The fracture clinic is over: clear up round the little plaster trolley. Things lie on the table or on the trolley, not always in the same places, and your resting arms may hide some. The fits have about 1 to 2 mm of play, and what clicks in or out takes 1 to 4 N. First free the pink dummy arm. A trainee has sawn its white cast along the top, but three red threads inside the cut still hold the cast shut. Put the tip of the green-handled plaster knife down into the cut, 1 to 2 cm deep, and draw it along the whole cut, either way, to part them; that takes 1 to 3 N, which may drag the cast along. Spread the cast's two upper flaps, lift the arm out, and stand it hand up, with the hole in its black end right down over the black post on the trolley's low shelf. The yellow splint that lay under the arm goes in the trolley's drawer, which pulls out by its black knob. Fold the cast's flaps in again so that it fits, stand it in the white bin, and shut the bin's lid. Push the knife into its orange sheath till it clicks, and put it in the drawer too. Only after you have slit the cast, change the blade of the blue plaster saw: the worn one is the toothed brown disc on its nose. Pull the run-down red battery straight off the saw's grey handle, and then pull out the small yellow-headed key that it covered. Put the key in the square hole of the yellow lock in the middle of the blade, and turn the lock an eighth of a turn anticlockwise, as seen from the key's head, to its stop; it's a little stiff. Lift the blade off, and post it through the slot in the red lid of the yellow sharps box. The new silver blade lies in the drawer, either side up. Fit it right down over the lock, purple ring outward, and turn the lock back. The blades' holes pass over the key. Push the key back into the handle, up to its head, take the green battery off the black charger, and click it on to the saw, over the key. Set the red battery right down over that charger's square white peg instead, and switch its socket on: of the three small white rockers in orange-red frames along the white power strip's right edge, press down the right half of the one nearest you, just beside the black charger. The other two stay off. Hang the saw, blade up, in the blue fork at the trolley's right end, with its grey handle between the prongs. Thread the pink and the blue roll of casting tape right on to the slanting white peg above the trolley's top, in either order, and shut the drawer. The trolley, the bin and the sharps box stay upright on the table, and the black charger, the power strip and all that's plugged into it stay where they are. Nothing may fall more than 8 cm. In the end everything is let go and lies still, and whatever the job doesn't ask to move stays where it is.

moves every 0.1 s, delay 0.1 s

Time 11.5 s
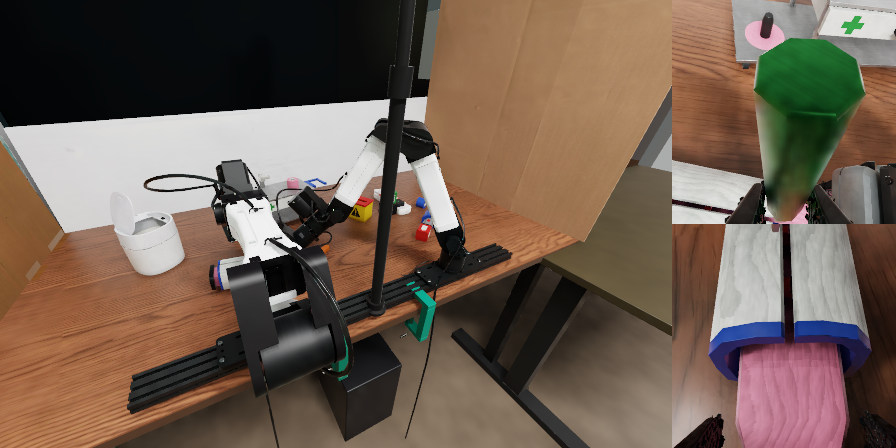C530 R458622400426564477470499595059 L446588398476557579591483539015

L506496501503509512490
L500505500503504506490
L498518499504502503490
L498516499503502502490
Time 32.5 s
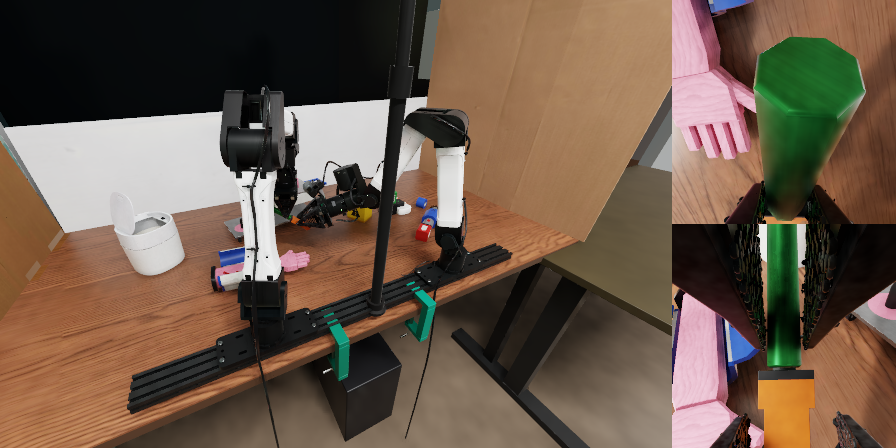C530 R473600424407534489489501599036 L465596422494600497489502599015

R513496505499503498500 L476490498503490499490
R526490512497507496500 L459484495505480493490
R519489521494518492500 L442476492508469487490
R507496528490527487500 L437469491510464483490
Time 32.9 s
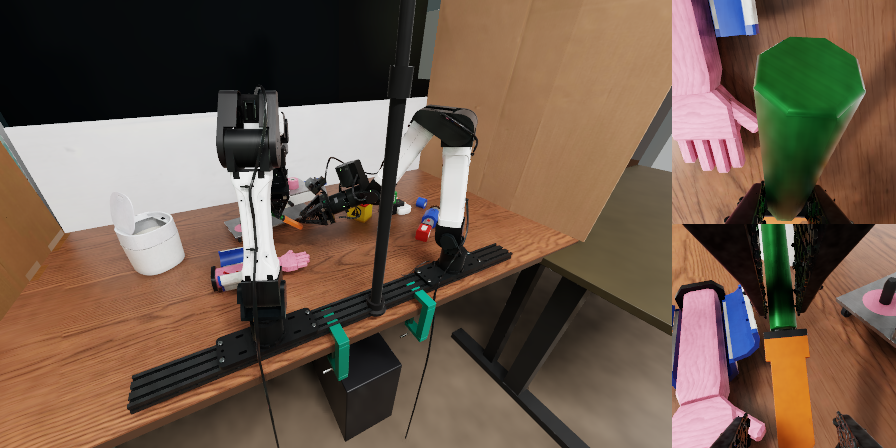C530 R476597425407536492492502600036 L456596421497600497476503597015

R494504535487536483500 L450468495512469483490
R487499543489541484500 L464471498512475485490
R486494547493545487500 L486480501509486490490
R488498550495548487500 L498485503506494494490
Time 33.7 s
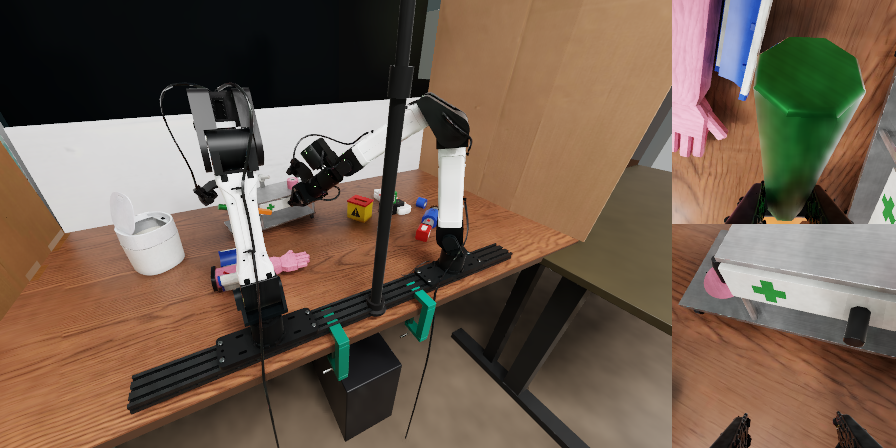C530 R467594446438565544563507578036 L437588418514599507443502582015

R504504527505527497500 L499492501503499499490
R506505516504517499500 L499493501
R502514517502510498500 L500495500
R497522521501507498500 L501496500
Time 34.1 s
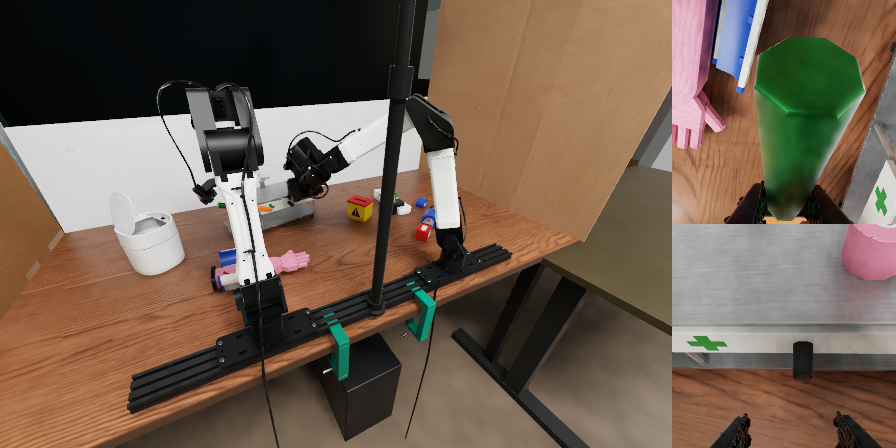C530 R466593453452564560579503561036 L437587418515598509442501581015

R496522518500505497500 L500498500
R502518514500505497500
R504510511501504498500
R504507509501504498500
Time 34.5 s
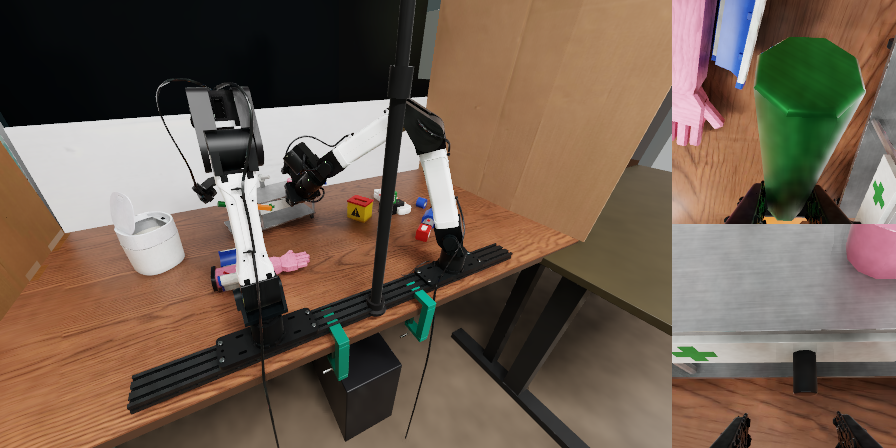C530 R464597455453564560580502560036 L437586418515598511442500581015

R504508508501504498500
R505508508501504498500
R505508507500504498500
R504506506500503499500
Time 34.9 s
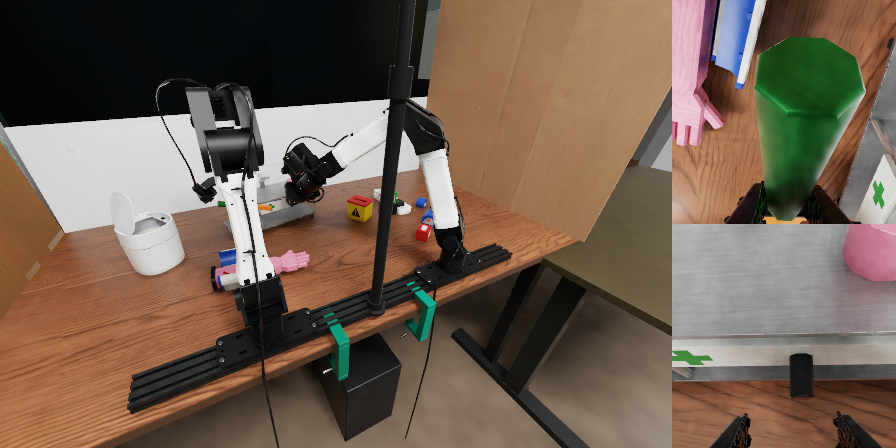C530 R464598456454564562581501559036 L437586418515598511442500581015

R502503503
hold
hold
hold
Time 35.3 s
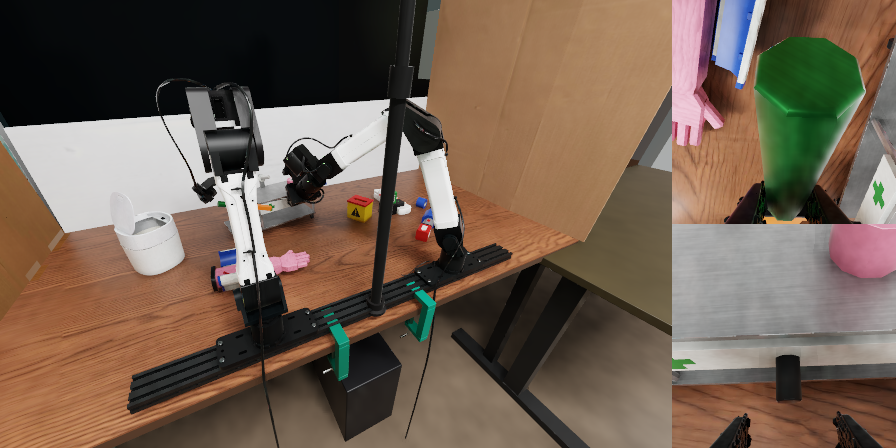C530 R465599458456564563582501557036 L437586418515598511442500581015

hold
R495508506
R490516513
R488519517
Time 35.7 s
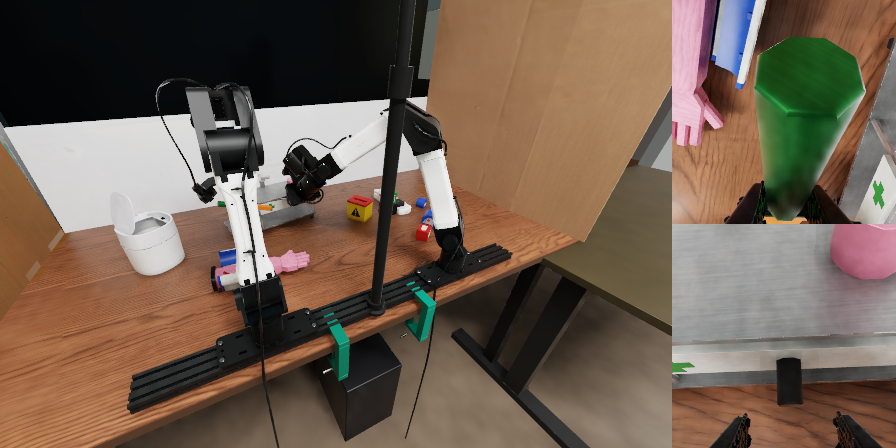C530 R464600459456564563583501556036 L437586418515598511442500581015

R489518515
R491508508
R493501502501497500500
R495497499501496500500
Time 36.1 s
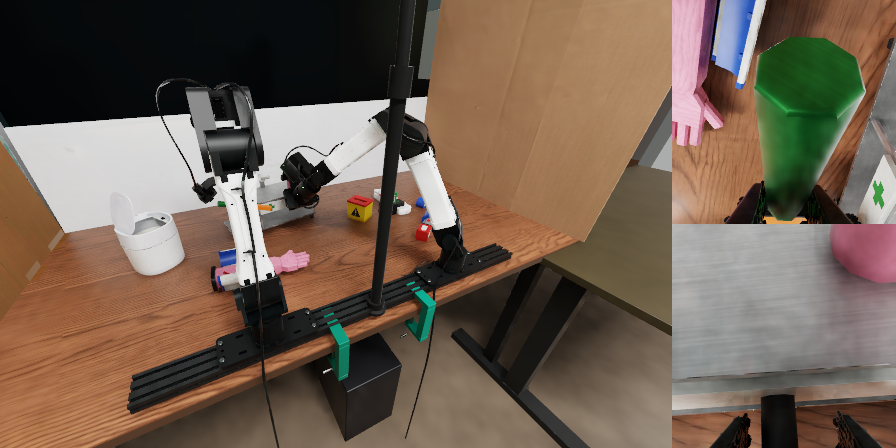C530 R462606464458565564584501554036 L437586418515598511442500581015

R496498498501496500500
R497499498500497499500
R497499498500497499500
R498499498
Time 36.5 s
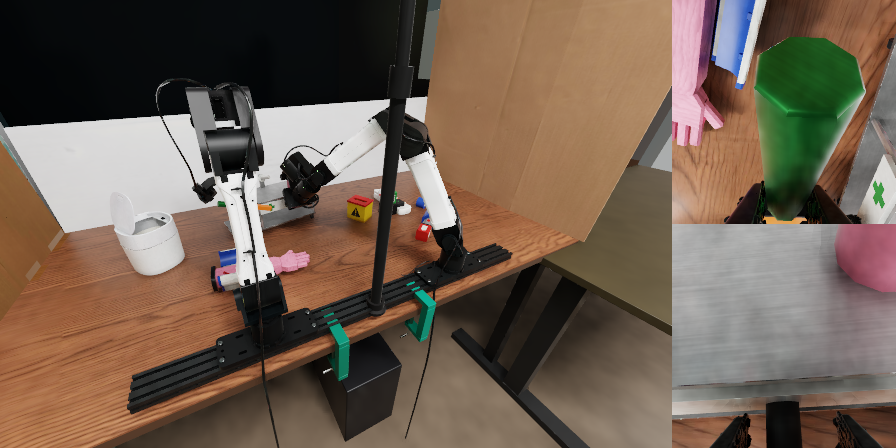C530 R461605464457564564583501555036 L437586418515598511442500581015

R499501498
R500501498
hold
hold
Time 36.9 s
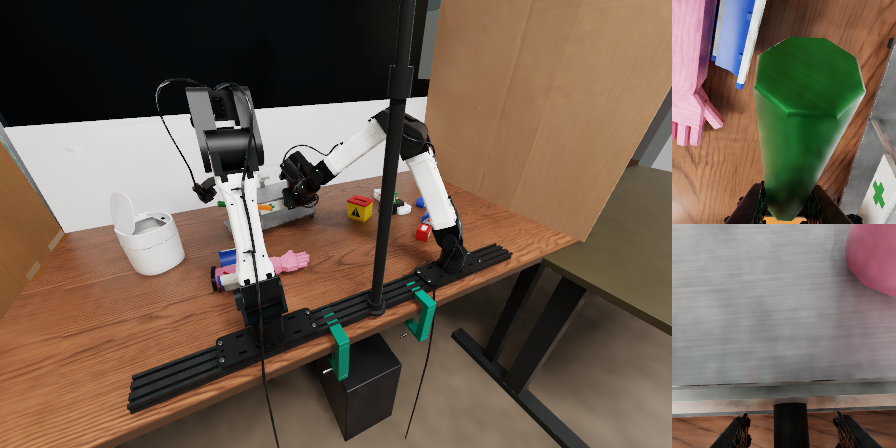C530 R461605464456564563582501557036 L437586418515598511442500581015

hold
R501501500500500500472
R500500500500500500472
R500500500500500500487
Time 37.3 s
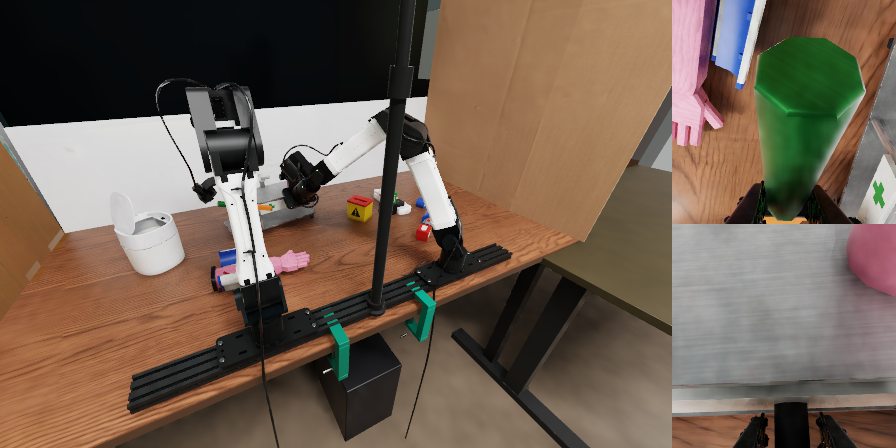C530 R461605463456564563582501557018 L437586418515598511442500581015

R501500500500500500494
R501500500500500500494
R501500500500500500494
R505501491
R509501483
R516501474
R523501468
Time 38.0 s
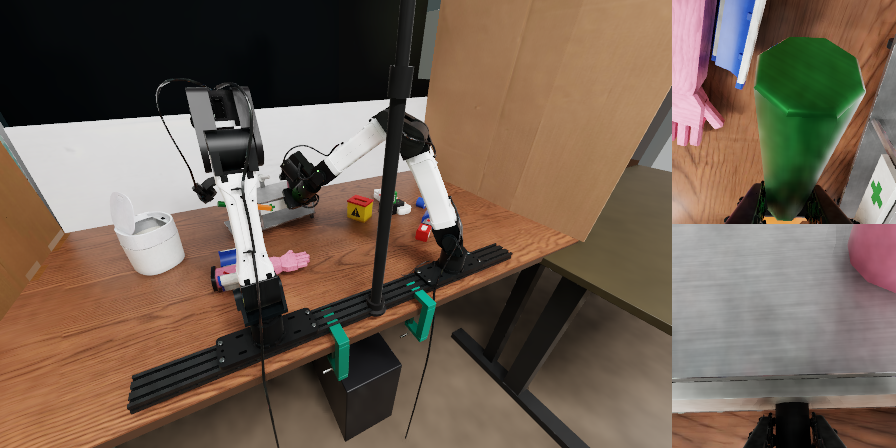C530 R462605462456564563582500558014 L437586418515598511442500581015

R525501465
R525501465
R525501465
R525501464
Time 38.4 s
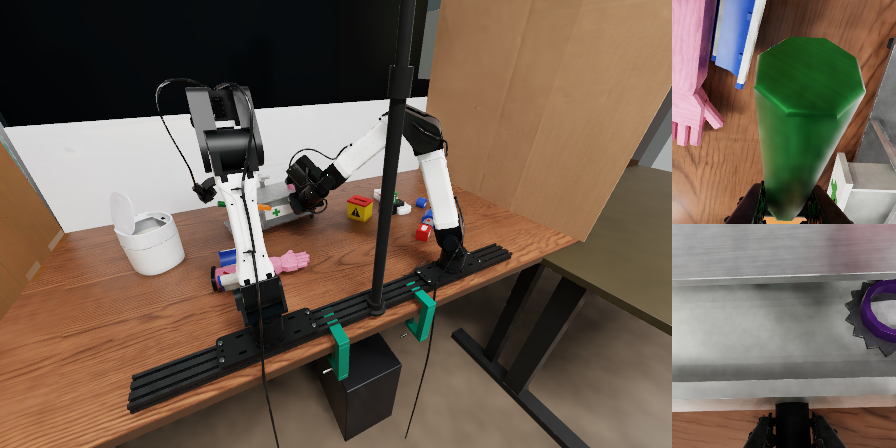C530 R468605453456564563582500558014 L437586418515598511442500581015

R522501469
R518501474
R512501482
R509501487
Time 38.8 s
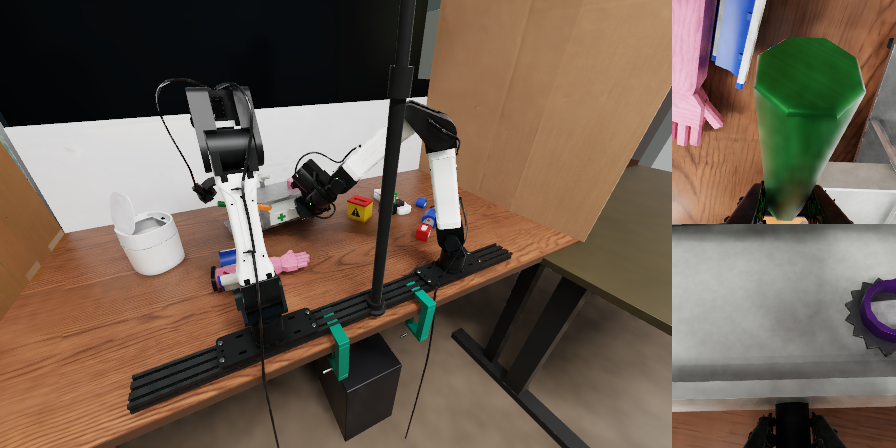C530 R473605446456564563582500558014 L437586418515598511442500581015

R507501490
R506501491
R506501491
R506500491
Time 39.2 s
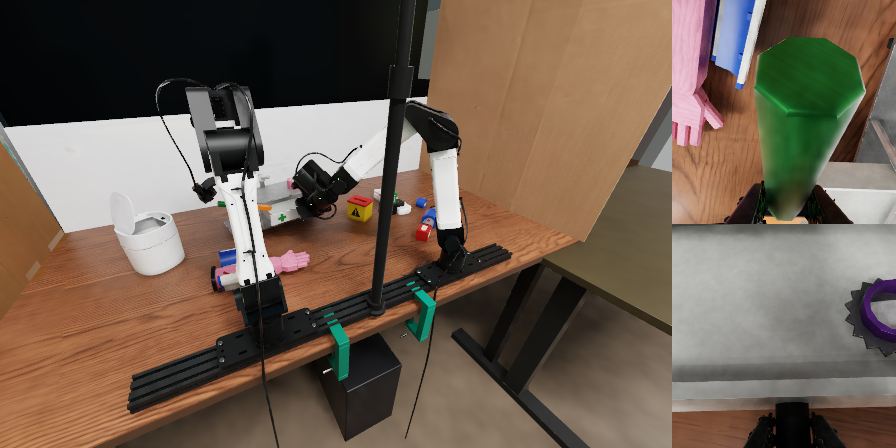C530 R474605445456564563582500558014 L437586418515598511442500581015

R505501493
R503500496
R501500498
hold
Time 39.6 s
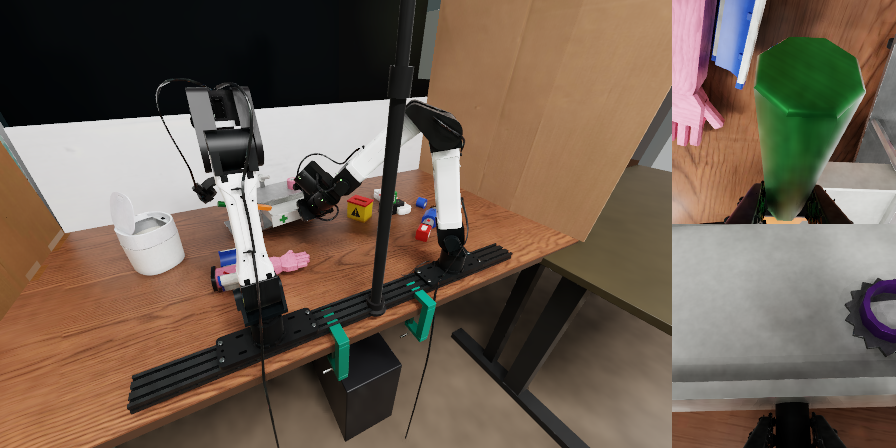C530 R475605443456564563582500558014 L437586418515598511442500581015

hold
hold
R500500500499500501523
R500500500499500501523
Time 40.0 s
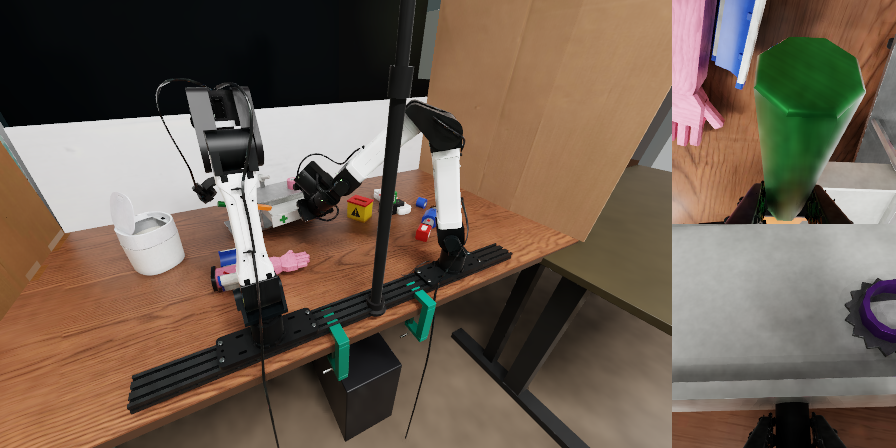C530 R475605443456564563582500557018 L437586418515598511442500581015

R500500501499500500514
R500499503
R500498503
R499497503
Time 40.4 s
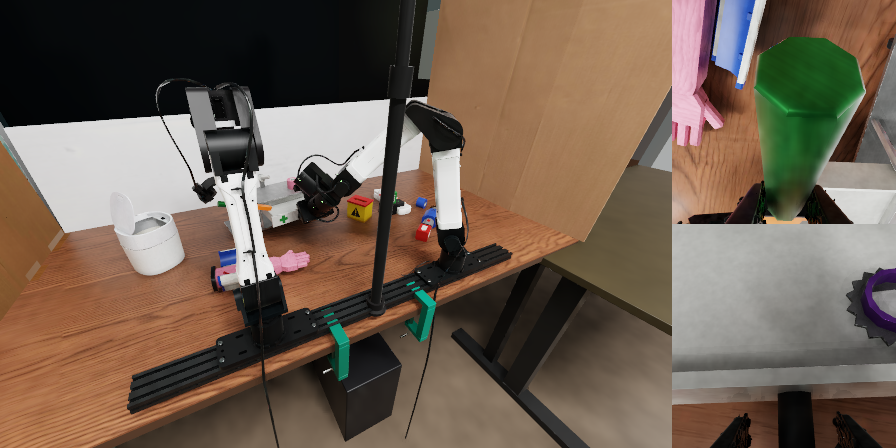C530 R476606442456565563582501557036 L437586418515598511442500581015

R506482497498499498500
R513467490495498496500
R506446510485497492500
R496431533477497490500
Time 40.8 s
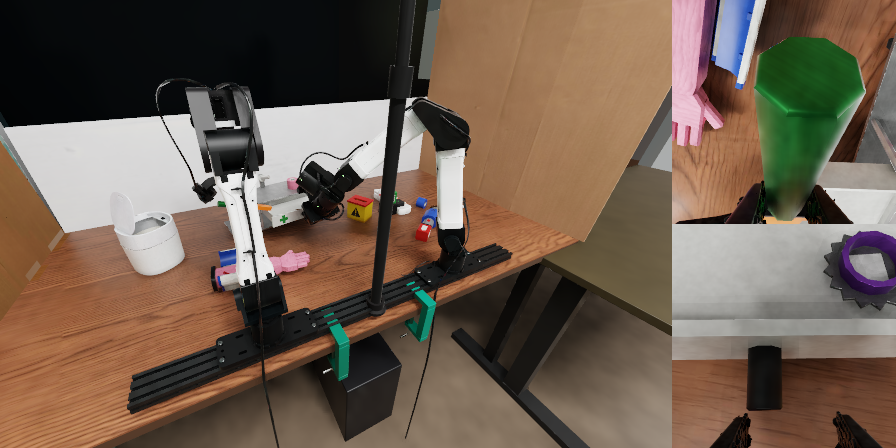C530 R482605440465574558581493558036 L437586418515598511442500581015

R488443550470497489511
R487471549466493486511
R487505533468490485506
R485517524473490490500
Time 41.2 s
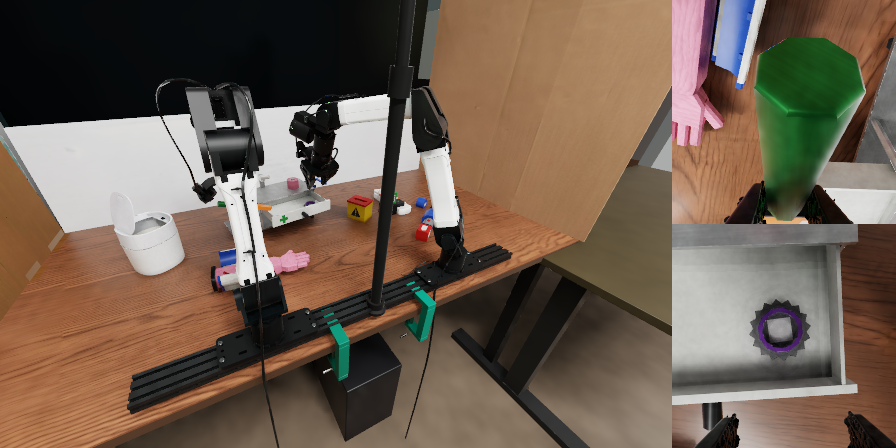C530 R484586456486593533582493556046 L437586418515598511442500581015

R485511511484491497500
R486505506492493503500
R489511503497495503500
R492523505498497502500
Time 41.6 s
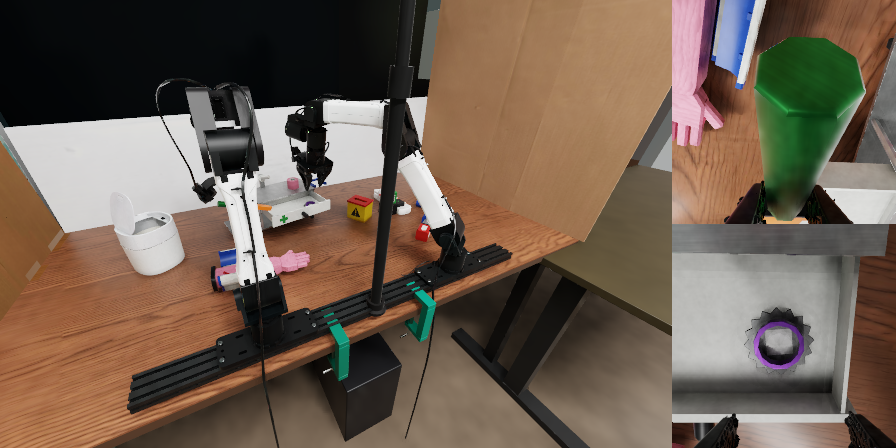C530 R482589460491598516579497562046 L437586418515598511442500581015

R494523505498498501500
R501520501496498498500
R500511502497498499500
R500511503
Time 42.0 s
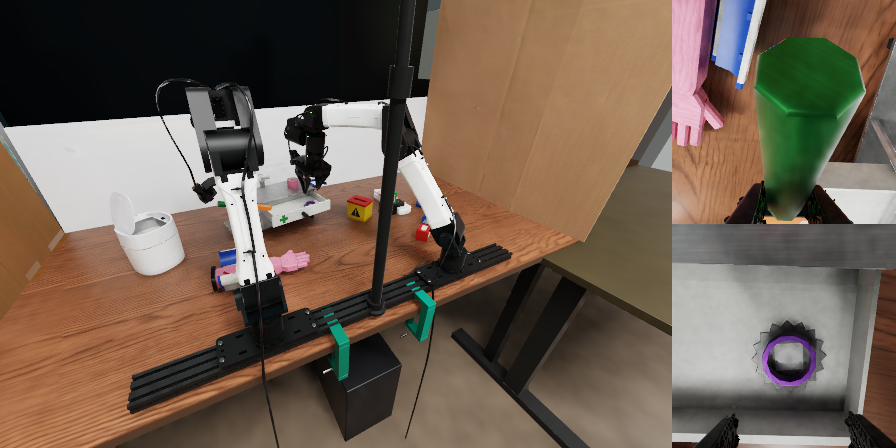C530 R480592461489598516578498563046 L437586418515598510442500581015

R500511503
R500511503
R500510503
R500508502
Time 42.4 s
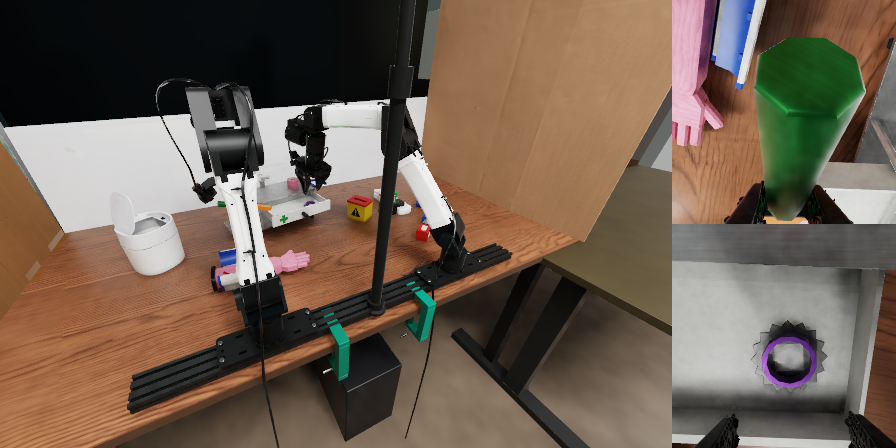C530 R480593461489598515577499564046 L437586418515598510442500581015

R499504501
hold
hold
hold
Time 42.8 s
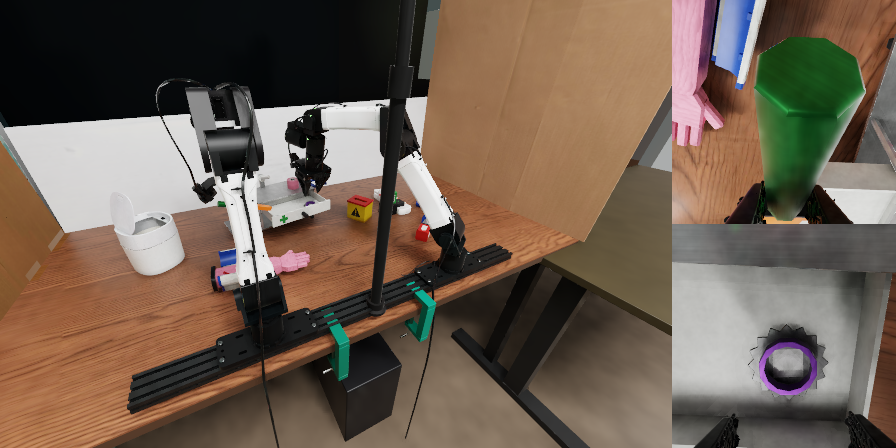C530 R480595461490599514577499564046 L437586418515598510442500581015

R498513503
R496525505
R499531503
R501529502499500497500
R502516501
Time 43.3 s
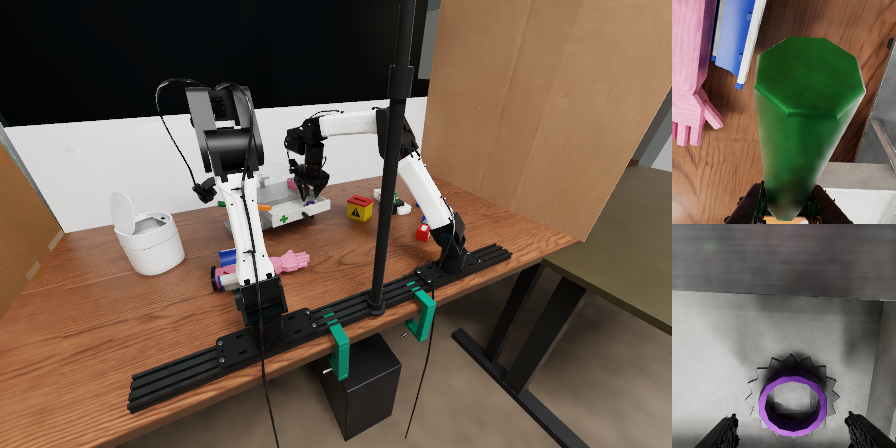C530 R478602463489598514577500564046 L437586418515598510442500581015

R502506500
hold
hold
hold
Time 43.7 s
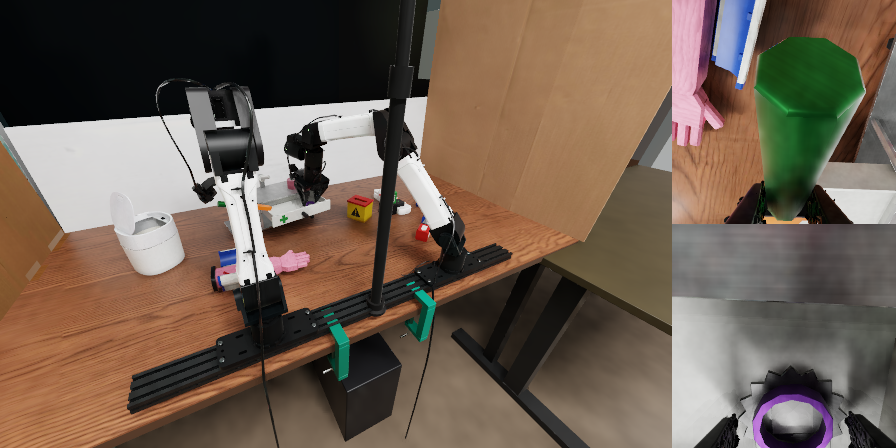C530 R478605463490599514577499564046 L437586418515598510442500581015

hold
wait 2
R500498500
R500498500
R500498500501500501478
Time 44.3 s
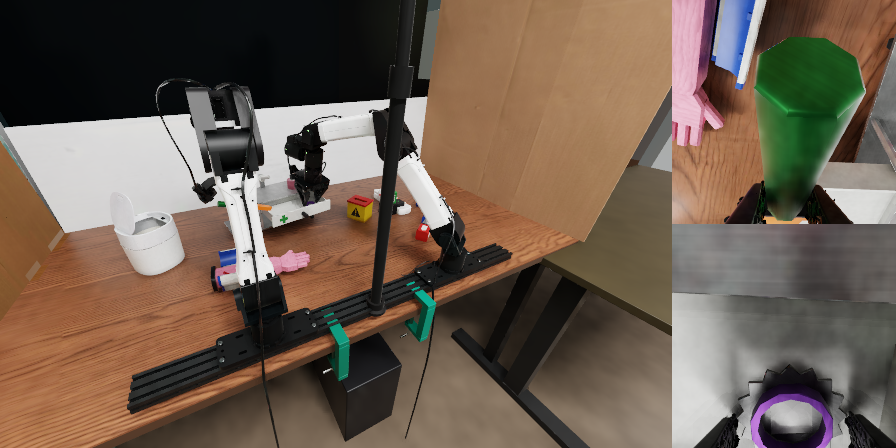C530 R479605463490599513577499564046 L437586418515598510442500581015

R500498500501500501478
R501498500501500500488
R502498499500500499491
R502498500500500500491
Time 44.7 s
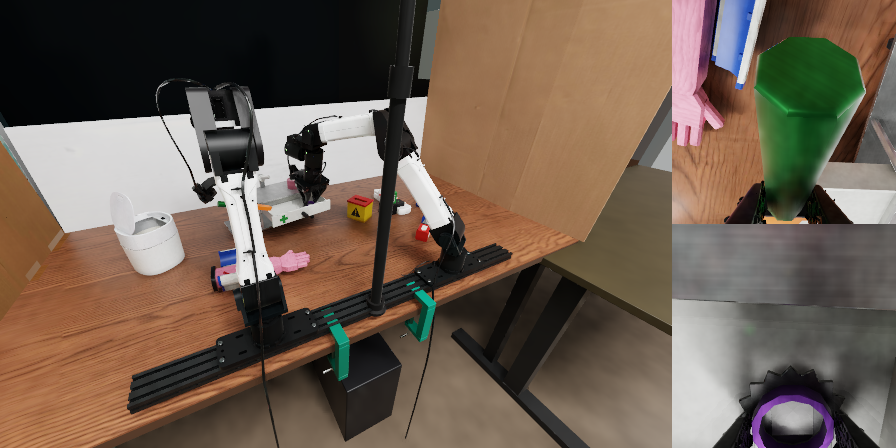C530 R478605463489598514577500564034 L437586418515598510442500581015

R501498500500500500491
R503479499 L514503515503502496490
R503461499500501500490 L528506531505504492490
R518451497501512502490 L544510547508506487490
R529450497504523505490 L556511557510507483490
R552466491502534504490 L561510558510506481490
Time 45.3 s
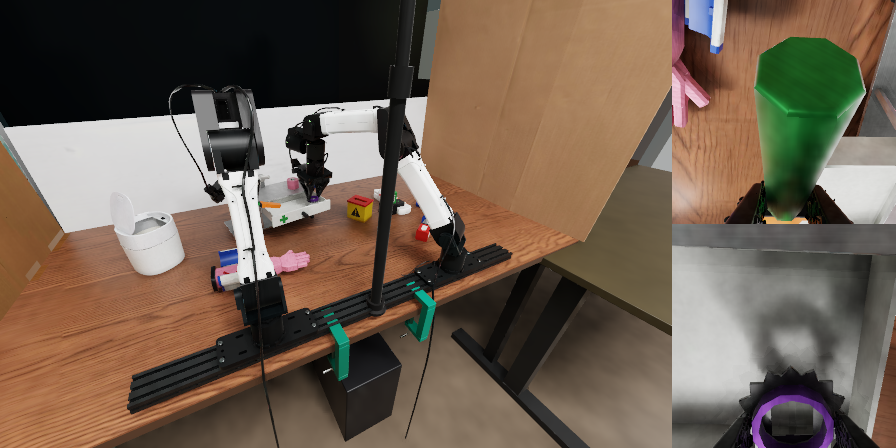C530 R483598460493599511579498561034 L444589428521597514447499585015

R562479488502541504490 L562508558510506479490
R563499488502544504490 L553505548508505481490
R560514489503544503490 L545503538506503483490
R557528489502542502490 L530499522504501489490
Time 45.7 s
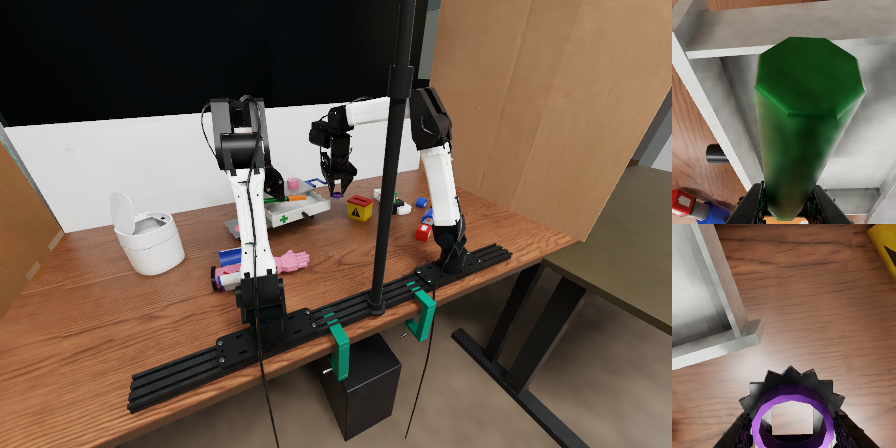C530 R505594455498599514596498529034 L460594446538590521454499589015

R554534490502540502490 L519496511502500492490
R549540492503537502490 L512510504501500495490
R545543493504534502490 L509526504501500496490
R535537495503528502490 L509532499498500496490
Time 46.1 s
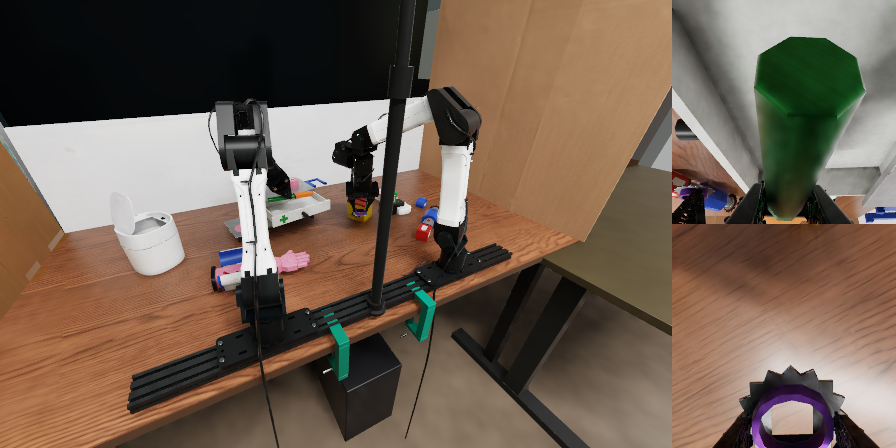C530 R524609450503599514600498492034 L464595451542587525454496589015

R528529497503523501490 L510531493495500496490
R513512502503515502490 L510520494497500496490
R504501504503509502490 L510513495498500497490
R497510507504505502490 L510509495498500496490
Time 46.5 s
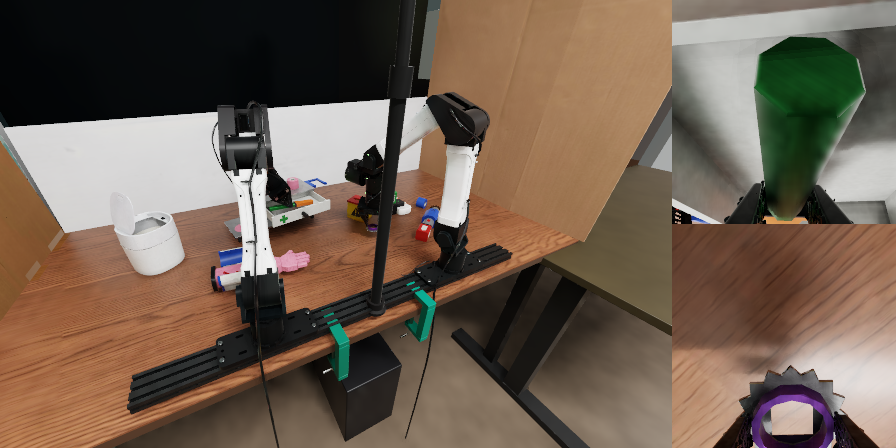C530 R533619447507599513596497472034 L463603451542587525454497589015

R496524507504504502490 L509506496498500497490
R499526503502503500490 L510505496498500497490
R502523500499503498490 L509505496498500497490
R500513501 L509505496498500497490
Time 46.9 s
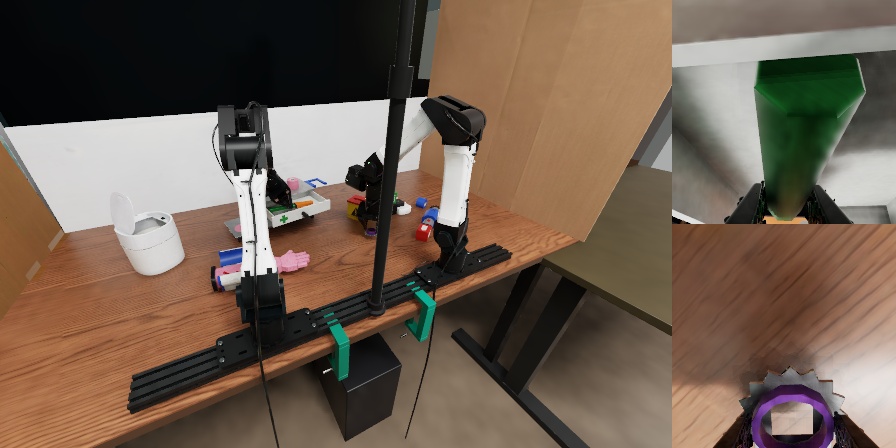C530 R533625449504599516596501471034 L464603451542587525454497589015

R498509503 L509505496498500497490
R498506503 L508504496498500497490
R499505502 L506502498
R499504502 L503500499
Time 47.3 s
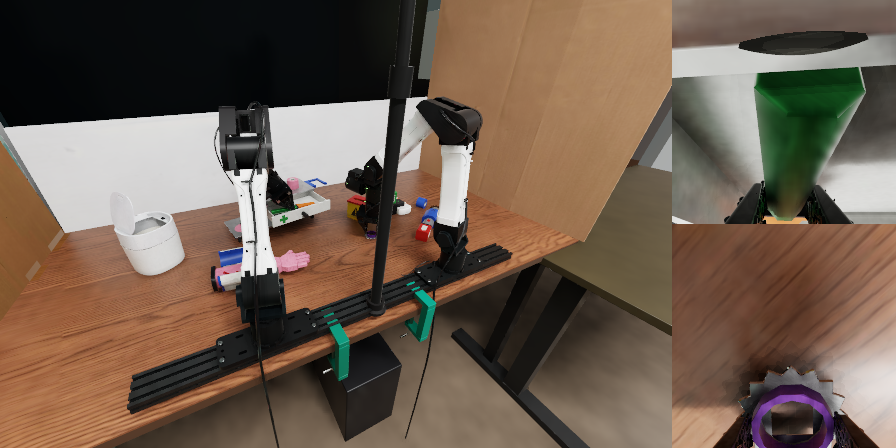C530 R533627449505599516595500470034 L465605450544587523454500589015

R498504502
R498503503
R498503503
R498502503
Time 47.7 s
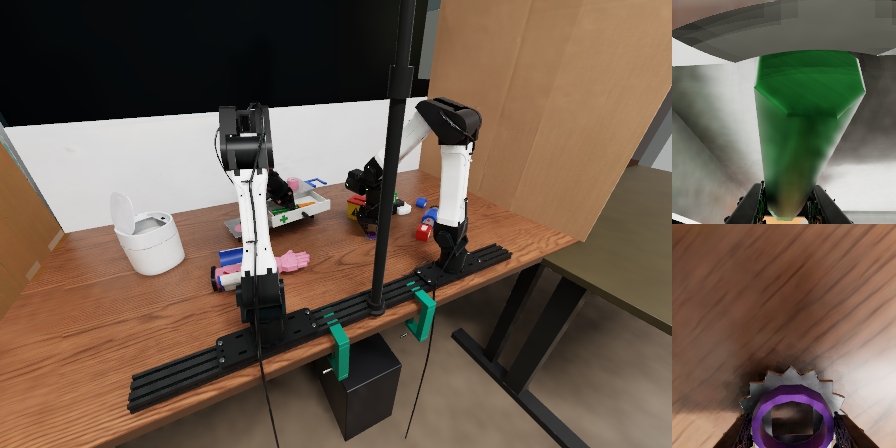C530 R533628448505599515595500470034 L466604450545586523454500589015

R498500503
R497499503
R497498503
R497498502
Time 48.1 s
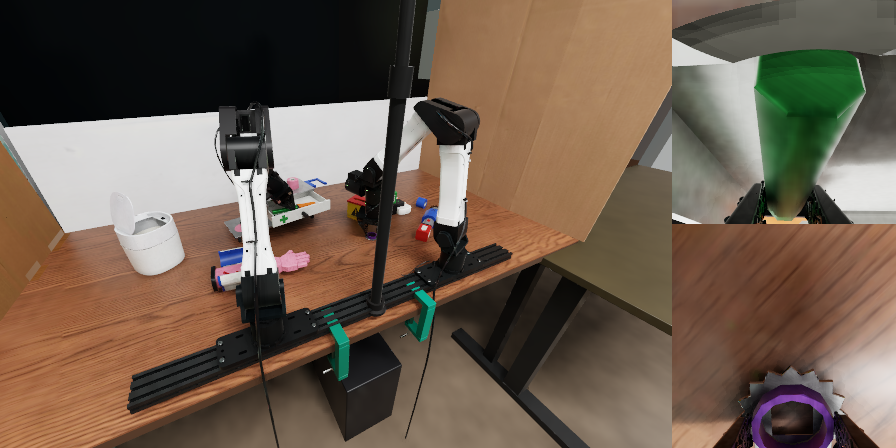C530 R533629449506599515595499468034 L466604450545586523454500589015

R497498502
R497498502
R497498502
R497498502
R498498501
hold
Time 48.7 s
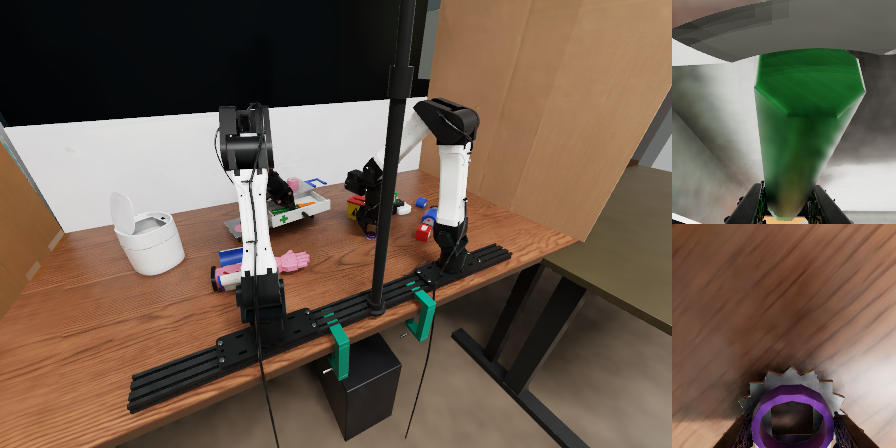C530 R533628449506599516595500468034 L466604450545586523454500589015

hold
hold
R500500500500500500514 L500500500500500500514
R500500500500500500514 L500500500500500500514
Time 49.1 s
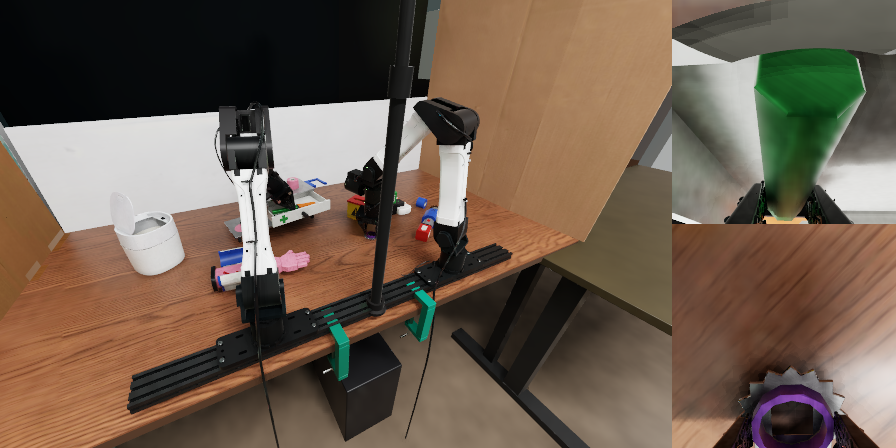C530 R532628449506599516595500468035 L466604450545586523454500589016

R501500500500500500509 L500500500500500500511
hold
hold
hold
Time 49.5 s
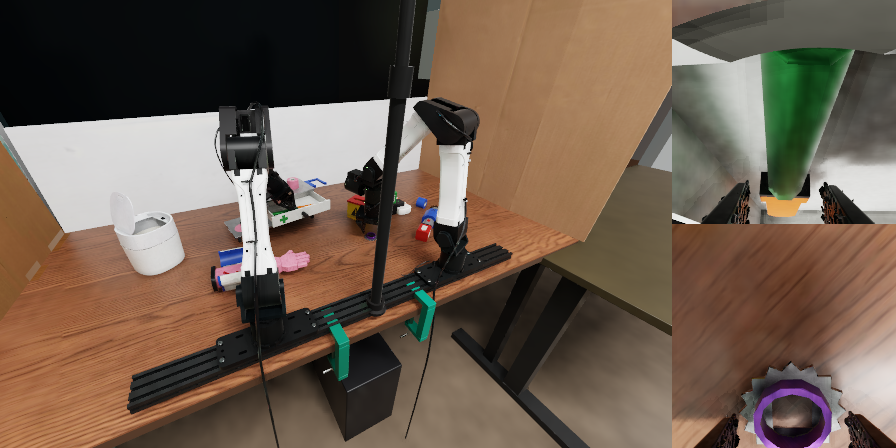C530 R532628449506599516595500468046 L466604450545586523454500589027

L498488503502500501500
L497475507505500501500
L496461508505500501500
L495450508506500501500
L497459502509510506540
L498472495513520510540
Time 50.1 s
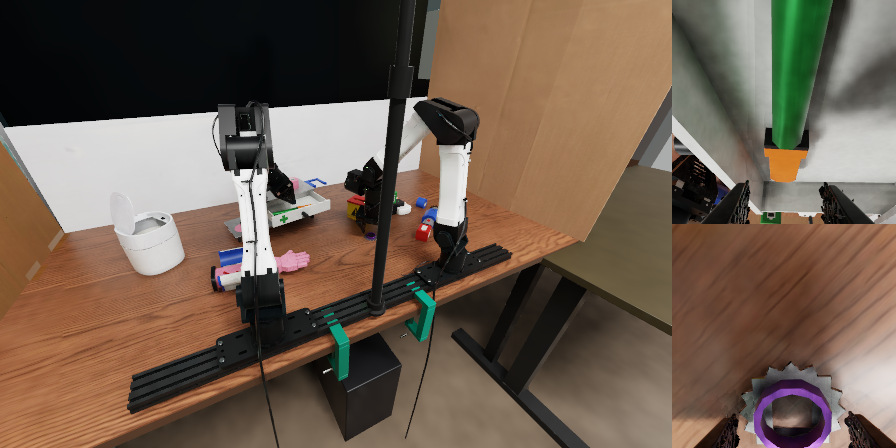C530 R532628449506599516595500468046 L466597450545586522454501589038

L496479487516531515520
L494480482518538519500
L494483477518542521500
L493487476517545522500
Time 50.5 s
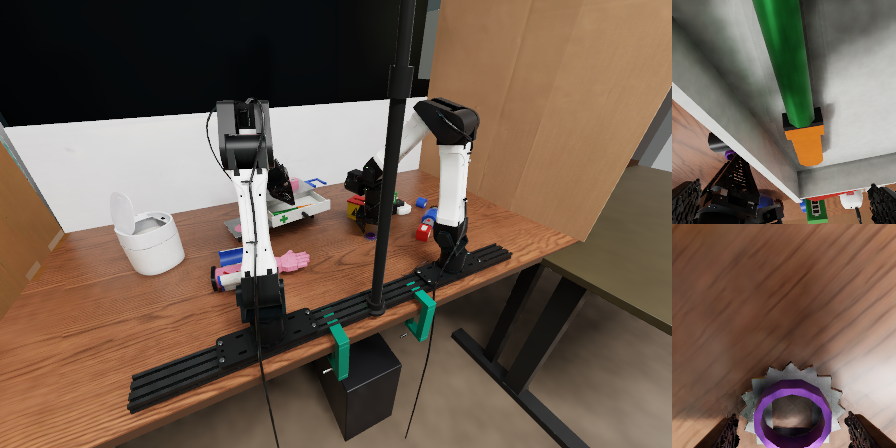C530 R532628449506599516595500468046 L466594447542588519480488597068

L492491475516546522500
L491492475516547522500
L490493475514548521500
L490493475513549521500
